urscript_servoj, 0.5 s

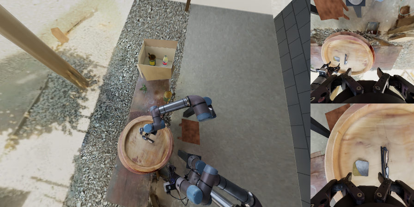R joints 118 -55 68 -104 -89 45, 583 106 153, 1 1 -100, 29 96 1, 88. L joints 72 -127 112 -103 -81 -15, 371 408 417, 49 0 -87, 1 100 0, 87. Camera 508 144 1384, 6 -28 -96, -98 -20 0
servoj([2.0508, -0.9521, 1.1954, -1.8224, -1.5583, 0.7827]) # right
rq_move(0) # right
servoj([1.2528, -2.2163, 1.9617, -1.7920, -1.4201, -0.2614]) # left
rq_move(2) # left

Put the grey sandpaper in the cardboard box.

servoj([2.0417, -0.9738, 1.2370, -1.8283, -1.5625, 0.7687]) # right
rq_move(1) # right
